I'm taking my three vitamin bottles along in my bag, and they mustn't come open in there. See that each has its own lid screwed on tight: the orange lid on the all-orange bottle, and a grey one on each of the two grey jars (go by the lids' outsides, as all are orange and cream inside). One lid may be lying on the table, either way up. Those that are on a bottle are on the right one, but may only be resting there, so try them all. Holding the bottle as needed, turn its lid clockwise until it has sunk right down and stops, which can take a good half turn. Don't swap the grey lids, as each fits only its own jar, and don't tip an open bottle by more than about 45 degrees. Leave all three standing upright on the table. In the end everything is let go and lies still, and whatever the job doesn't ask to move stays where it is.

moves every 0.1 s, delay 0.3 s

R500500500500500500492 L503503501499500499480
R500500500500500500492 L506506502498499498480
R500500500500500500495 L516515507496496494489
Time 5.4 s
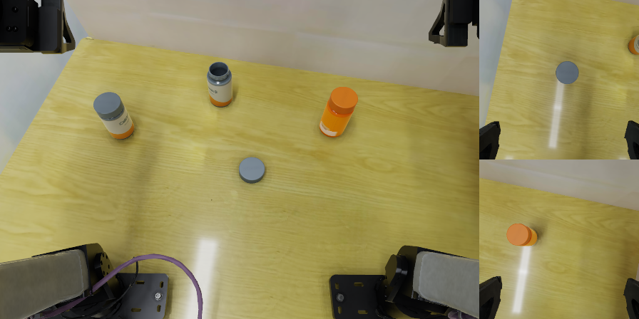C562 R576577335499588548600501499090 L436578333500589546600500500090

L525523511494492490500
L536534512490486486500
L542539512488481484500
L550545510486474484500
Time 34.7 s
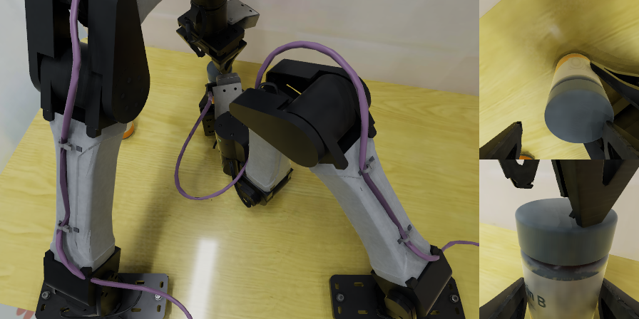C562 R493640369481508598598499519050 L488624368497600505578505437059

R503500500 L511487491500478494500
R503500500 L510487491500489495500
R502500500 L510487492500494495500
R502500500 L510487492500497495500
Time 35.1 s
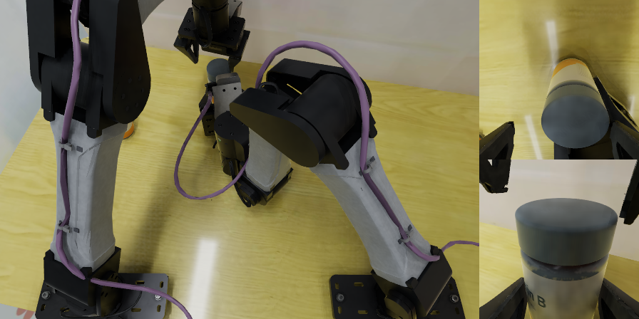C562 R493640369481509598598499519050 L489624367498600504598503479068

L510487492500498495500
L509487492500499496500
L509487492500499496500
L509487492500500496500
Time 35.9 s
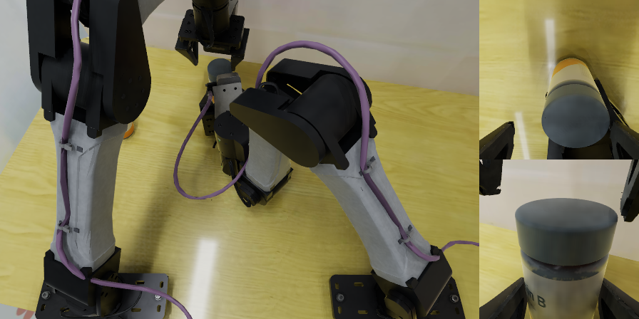C562 R494640369482509598598498518050 L489624367498600504599503484069

L510487493500500495500
L510487493500500495500
L509487493501500496500
L509487493501500496500
L509487493501500496500
L510487493500500496500
L510487493500500495500
L510487493500500495500
L510487493501500495500
L509487494501500496500
L509487494501500496500
L509487494501500496500
L510487494501500495500
L510487493501500495500
L509488494501500496500
L507489495500500497500
L506491495500500497500
L506491495
L506491496500500497500
L506491496500500497500
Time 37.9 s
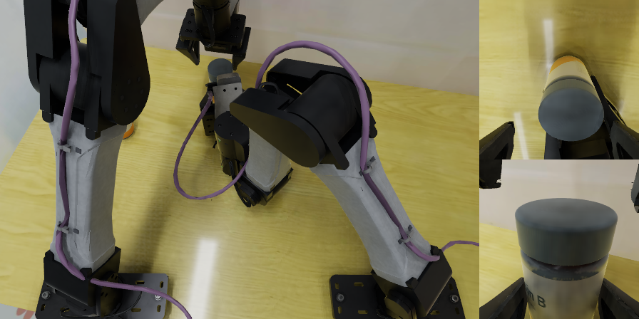C562 R494640369482509598598498518050 L490623366499600504599502484069

L506491496501500497500
L506491497
L506491497
L506491497501500497500
L506491497501500497500
L506491497501500497500
L506491497501500497500
L506491497501500497500
L506492497
L504493497
L502497498
hold
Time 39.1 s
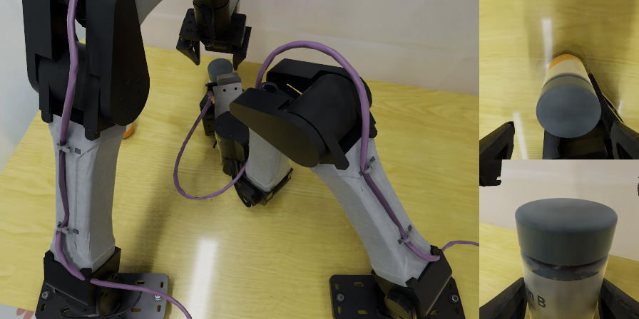C562 R494640369482509598598498518050 L490622366500600504599500484069

hold
hold
hold
hold
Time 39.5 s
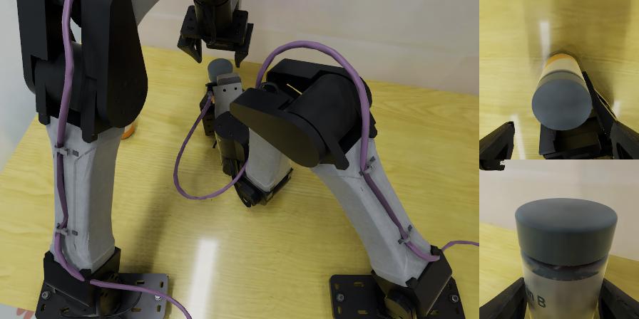C562 R494640369482509598598498518050 L491621365502600505599499484069

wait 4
L500501501
L500503501499500500500
L500506503498500501500
L501509504
L501513505497499502500
L501517507496499502500
L500520507495499502500
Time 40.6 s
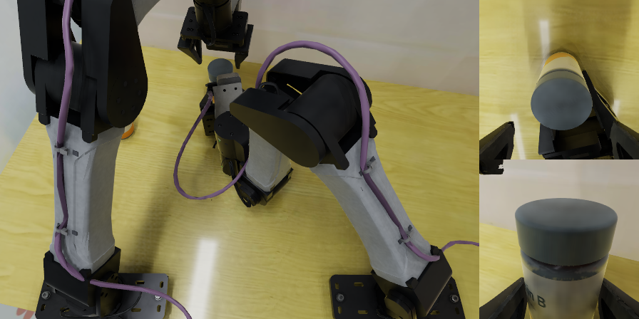C562 R494640369482509598598498518050 L491621365502600504599499484069

L500521505494500502500
L499519503495500502500
L499515503496500502500
L498513503497500502500
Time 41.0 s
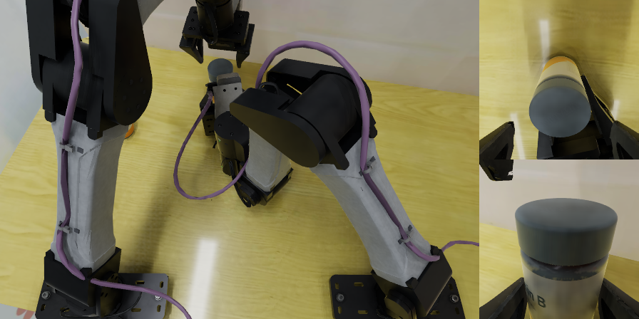C562 R494640369482509598598498518050 L492623366501600503599499485069

L498512503497500502500
L498512503497500502500
L498512503497500502500
L499513503497500501500
L499513503497500501500
L499513503497500501500
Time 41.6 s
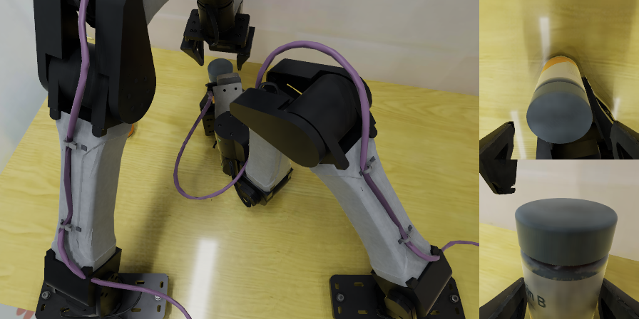C562 R494640369482509598598498518050 L492624366501600502599499485069

L498513503497500502500
L498513503497500502500
L498513503497500502500
L499513503497500501500
L499513503497500501500
L499511502
L499507502
L499506502
L499506502
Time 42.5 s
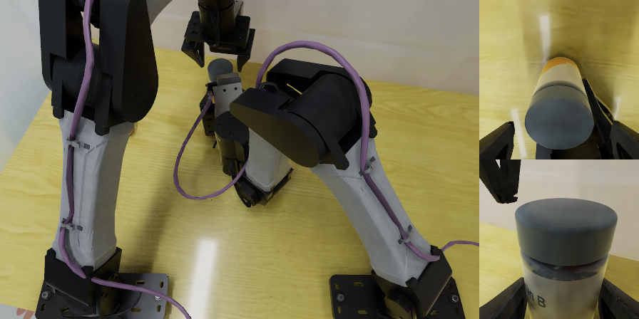C562 R494640369482509598598498518050 L492625366500600501599500485069

L499506502
L499506502
L499506502
L499506502
L499506502
L499506501
L499505500
L499502500
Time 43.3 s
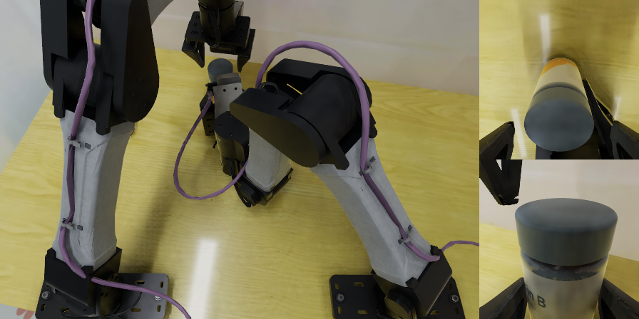C562 R494640369482509598598498518050 L492625367500600501599500485069

hold
hold
L498501501500500500484
L498501501500500500484
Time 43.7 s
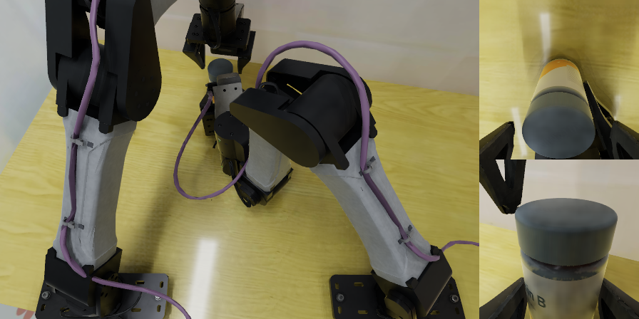C562 R494640369482509598598498518050 L492627367500600500599500485069

L498502501500500500490
L498503500
L499503500500500501460
L499502500500500501460
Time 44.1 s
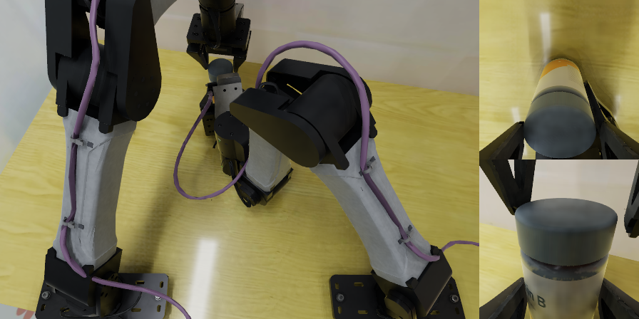C562 R494640369483509598598498518050 L492627367500600500599500485053

L499502500499500500460
L500502500499500500460
L500502500499500500460
L499503500499503500490
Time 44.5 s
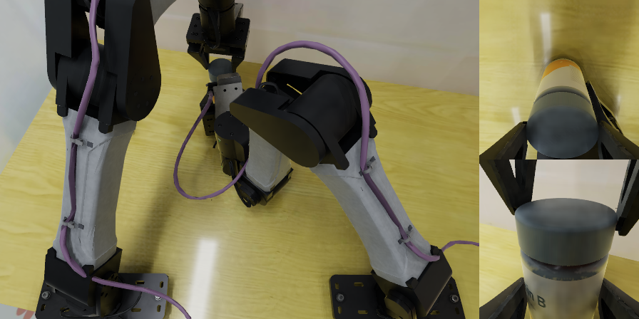C562 R494640369483509598598498517050 L492627367500600500599500485049

L499504500499506500490
L499505499499513501490
L499506499499520501490
L499506499499526501490
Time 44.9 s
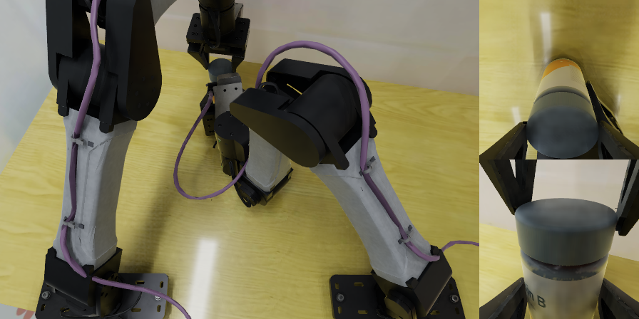C562 R494640369483509598598498517050 L492627367499600499599500485049

R498500499 L500500500500500500490
R496500499 L500500500500500500490
R495500499500497501490
R496500499
